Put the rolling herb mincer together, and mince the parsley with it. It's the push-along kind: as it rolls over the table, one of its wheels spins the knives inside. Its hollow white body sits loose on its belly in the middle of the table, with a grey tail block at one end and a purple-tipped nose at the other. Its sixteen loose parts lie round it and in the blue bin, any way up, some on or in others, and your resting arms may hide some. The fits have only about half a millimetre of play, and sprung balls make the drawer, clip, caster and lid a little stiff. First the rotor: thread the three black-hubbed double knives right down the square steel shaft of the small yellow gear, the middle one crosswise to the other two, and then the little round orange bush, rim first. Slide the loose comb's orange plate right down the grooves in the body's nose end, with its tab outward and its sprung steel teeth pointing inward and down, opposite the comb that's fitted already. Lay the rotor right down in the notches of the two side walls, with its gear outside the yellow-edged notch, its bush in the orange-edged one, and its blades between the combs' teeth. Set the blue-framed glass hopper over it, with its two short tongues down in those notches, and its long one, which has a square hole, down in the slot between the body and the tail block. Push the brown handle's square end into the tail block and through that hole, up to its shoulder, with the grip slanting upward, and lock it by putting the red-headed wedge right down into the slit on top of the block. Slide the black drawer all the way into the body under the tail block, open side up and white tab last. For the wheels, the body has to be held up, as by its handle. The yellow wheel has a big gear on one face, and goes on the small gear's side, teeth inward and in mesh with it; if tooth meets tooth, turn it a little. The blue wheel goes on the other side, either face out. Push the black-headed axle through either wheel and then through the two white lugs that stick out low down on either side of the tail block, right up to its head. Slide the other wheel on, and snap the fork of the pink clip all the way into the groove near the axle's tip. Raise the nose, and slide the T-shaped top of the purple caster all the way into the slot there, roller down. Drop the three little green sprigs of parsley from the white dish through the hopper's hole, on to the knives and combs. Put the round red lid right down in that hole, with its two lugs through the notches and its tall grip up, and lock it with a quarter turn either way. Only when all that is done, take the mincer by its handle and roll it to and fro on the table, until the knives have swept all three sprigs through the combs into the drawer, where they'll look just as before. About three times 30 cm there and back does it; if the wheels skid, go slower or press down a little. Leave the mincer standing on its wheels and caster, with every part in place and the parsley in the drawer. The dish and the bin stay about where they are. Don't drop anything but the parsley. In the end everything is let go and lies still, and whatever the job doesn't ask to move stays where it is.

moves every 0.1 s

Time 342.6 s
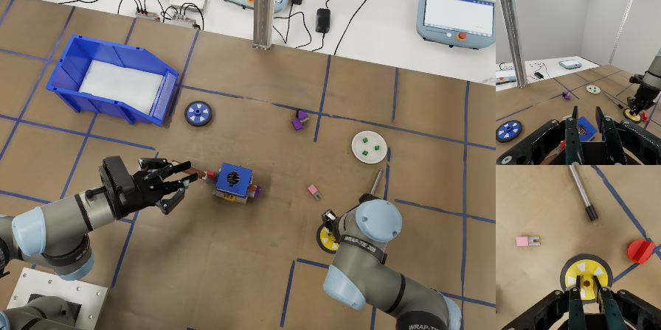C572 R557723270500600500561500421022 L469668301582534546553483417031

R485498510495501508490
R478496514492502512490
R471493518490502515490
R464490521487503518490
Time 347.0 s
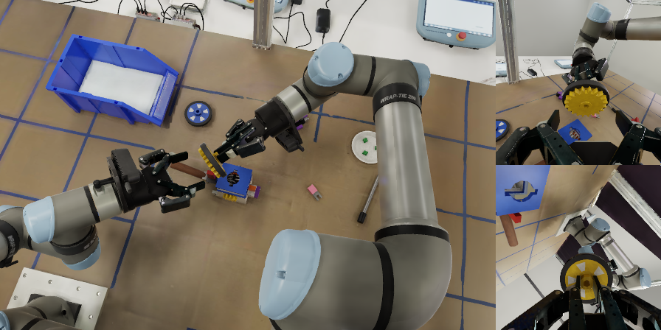C572 R481669308418517445534436431022 L473670303585532542550473418087

L508503504
L508503504
L508503504
L506503503
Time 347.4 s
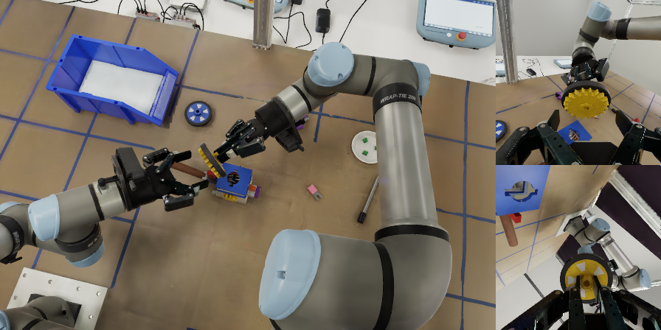C572 R481669308418517445534437431022 L474670304585532541550473418087

L506503503
L505503503
L505502503
L505502503
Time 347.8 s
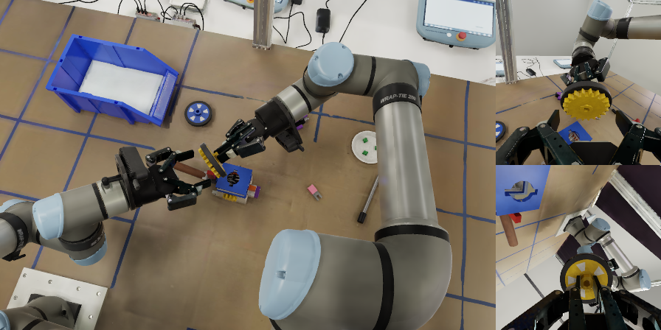C572 R481669308418517445534437431022 L476671305585532541550473418087

L505502503
L505502503
L504502503
L504502502
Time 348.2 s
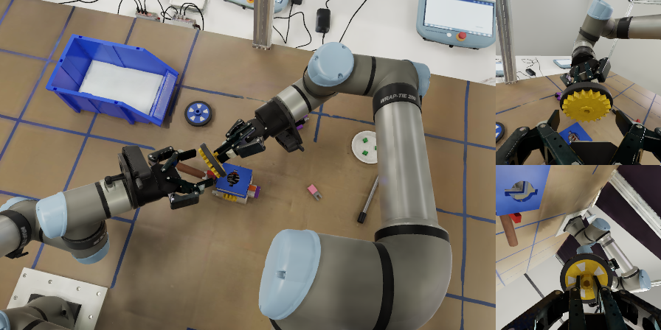C572 R481669308418517445534437431022 L477671305585532541550473418087

L504502502
L504502502
L503502502
L503502502
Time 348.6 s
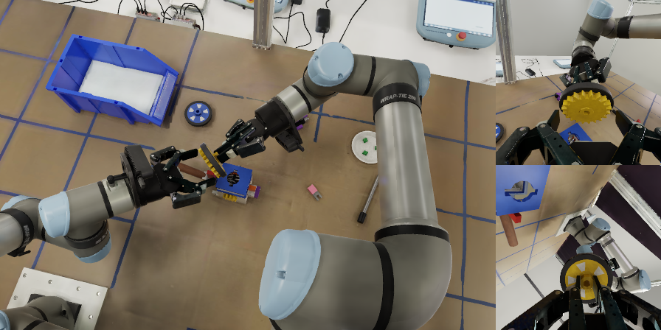C572 R481669308418517445534436431022 L478671306585532541550473418087

L503502502
L503501502
L503501502
L503501502
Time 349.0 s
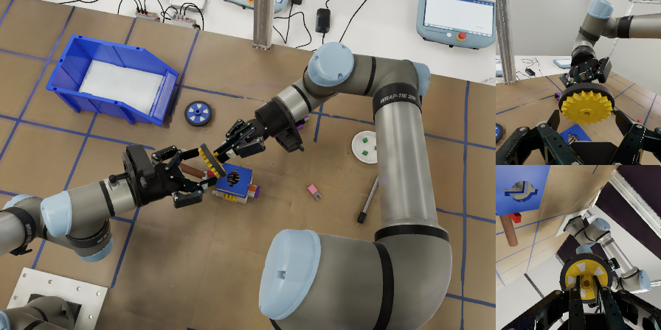C572 R481669308418517445534436431022 L478672306585532541550473418087

L503502502
L502501502500500500466
L501501501500500500466
L501501501500500500466
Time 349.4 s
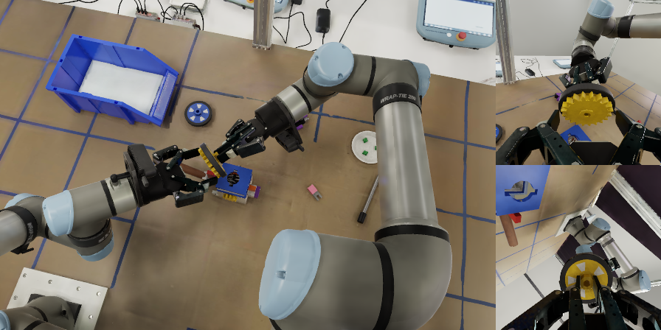C572 R481669308418517445534436431022 L479672306585532541550473418082

hold
L500501500500500500475
L500501500500500500475
L500501500500500500475
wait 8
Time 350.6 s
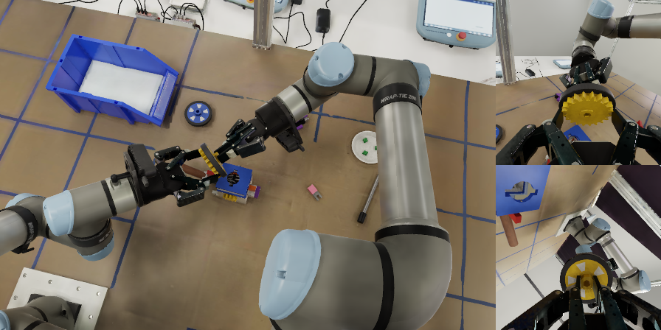C572 R481669308418517445534437431022 L479672306585532541550473418077

R499500500500500500514
R499500500500500500514
R499500500500500500514
R499500500500500500514
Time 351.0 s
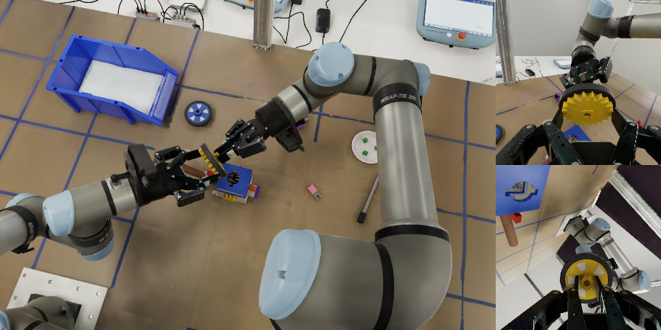C572 R481669308418517445534437431031 L479672306585532541550473418077

R500500500500500500509
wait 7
R504499503
R507499505
R510498507
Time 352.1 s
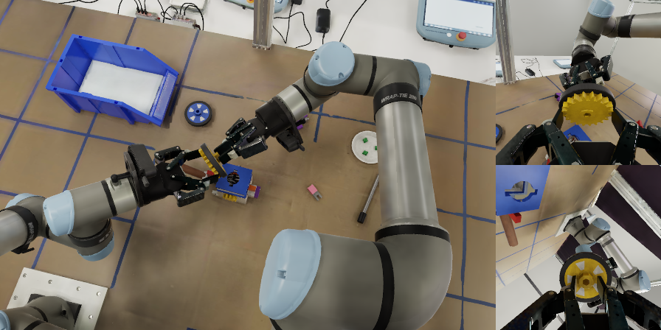C572 R482669309418517445534436431036 L479672306585532541550473418077

R511499508
R511499508
R511499508
R510499507
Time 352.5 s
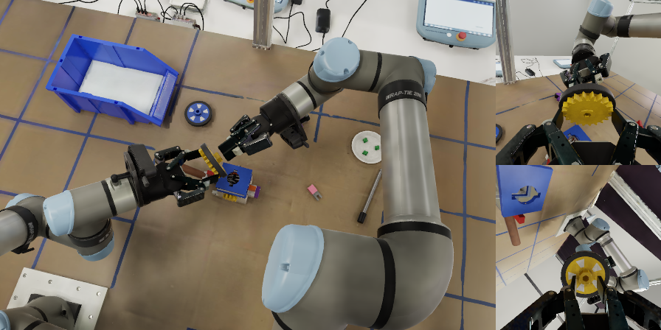C572 R484669310418517445534436431036 L479672306585532541550473418077

R509499507
R508499506
R508499506
R507499505
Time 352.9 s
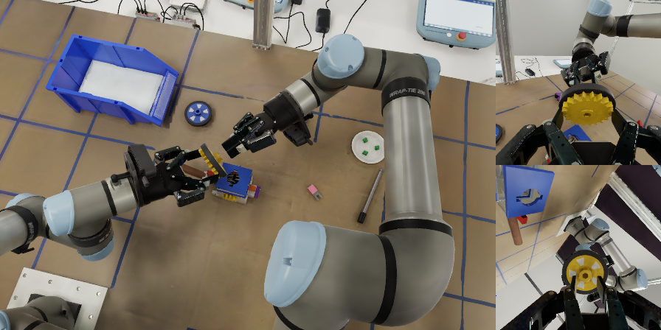C572 R486668312418517445534436431036 L479672306585532541550473418077

R506499505
R506500504
R505500504
R505500504
